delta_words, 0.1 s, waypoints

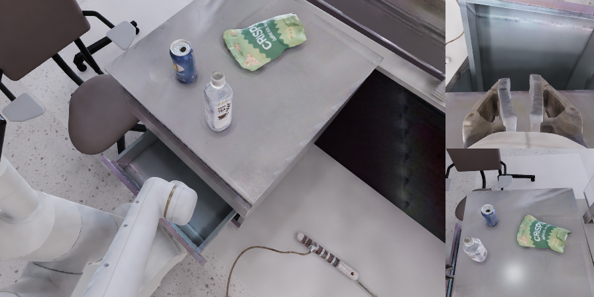R -119 855 166, -1 98 22, -80 -14 59, 27. Camera 676, 0 93 36, 100 0 0

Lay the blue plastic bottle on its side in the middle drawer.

R right 25 up 69 near 17 tipaway 7 tipright 1 open 20
